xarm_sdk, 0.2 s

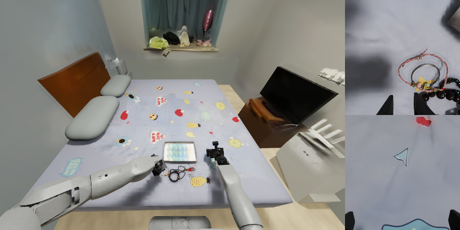R 601 -299 88, 79 -9 -61, -1 -99 14, 89. L 430 155 89, 11 -2 -99, 58 -81 8, 20. Base. Camera 155 62 952, 71 0 -70, 0 -100 0
right.set_servo_cartesian([600.9, -299.1, 88.0, 166.9, -51.5, 9.7])
right.set_gripper_position(841)
left.set_servo_cartesian([430.1, 155.0, 89.3, 175.5, -4.4, 36.0])
left.set_gripper_position(185)
base.move(0.0, 0.0, 0.0)

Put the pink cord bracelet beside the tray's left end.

right.set_servo_cartesian([601.0, -299.1, 87.9, 166.9, -51.5, 9.7])
right.set_gripper_position(840)
left.set_servo_cartesian([429.7, 154.1, 82.3, 176.1, -3.7, 37.1])
left.set_gripper_position(198)
